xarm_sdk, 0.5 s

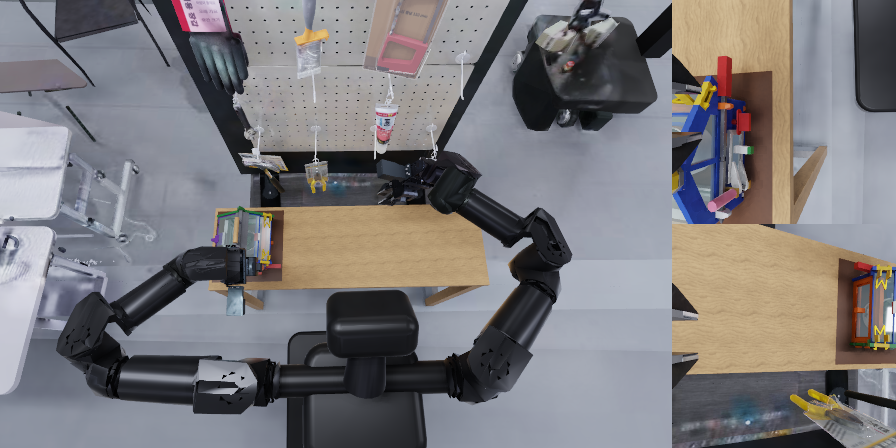R 496 -112 312, -1 50 -87, 100 3 0, 25. L 298 305 242, 18 -4 -98, 1 100 -3, 30. Camera 63 48 1354, 32 -1 -95, -3 -100 0
right.set_servo_cartesian([495.8, -112.2, 311.8, 180.0, -30.1, 91.7])
right.set_gripper_position(199)
left.set_servo_cartesian([298.1, 305.1, 241.9, -178.1, 10.2, 179.5])
left.set_gripper_position(239)

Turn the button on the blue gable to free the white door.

right.set_servo_cartesian([495.8, -112.3, 311.8, 180.0, -30.1, 91.7])
right.set_gripper_position(204)
left.set_servo_cartesian([294.2, 304.6, 185.9, -179.2, 9.4, 179.4])
left.set_gripper_position(237)
